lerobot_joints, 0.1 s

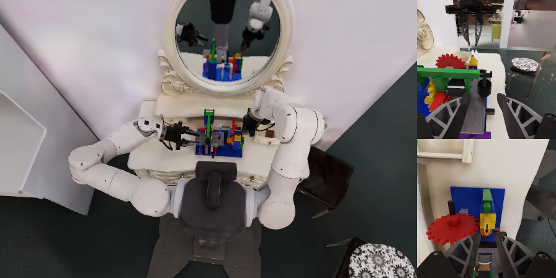R joints 56 -84 -85 -100 -87 5 -47, 409 -128 197, -1 25 -97, -100 -3 0, 22. L joints -9 -18 34 -104 -68 -12 -49, 357 96 182, 2 -93 -37, -100 -3 2, 37. Camera -199 12 1242, 47 2 -88, 6 -100 1
{"right_j1.pos": 56.4, "right_j2.pos": -83.7, "right_j3.pos": -84.6, "right_j4.pos": -99.6, "right_j5.pos": -86.5, "right_j6.pos": 5.0, "right_j7.pos": -47.0, "right_grip.pos": 27, "left_j1.pos": -8.9, "left_j2.pos": -18.1, "left_j3.pos": 34.0, "left_j4.pos": -104.3, "left_j5.pos": -67.7, "left_j6.pos": -12.0, "left_j7.pos": -49.3, "left_grip.pos": 45}

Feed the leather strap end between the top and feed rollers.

{"right_j1.pos": 58.7, "right_j2.pos": -83.4, "right_j3.pos": -84.8, "right_j4.pos": -99.5, "right_j5.pos": -85.6, "right_j6.pos": 4.8, "right_j7.pos": -49.5, "right_grip.pos": 67, "left_j1.pos": -8.9, "left_j2.pos": -18.1, "left_j3.pos": 34.0, "left_j4.pos": -104.3, "left_j5.pos": -67.7, "left_j6.pos": -12.0, "left_j7.pos": -49.3, "left_grip.pos": 45}
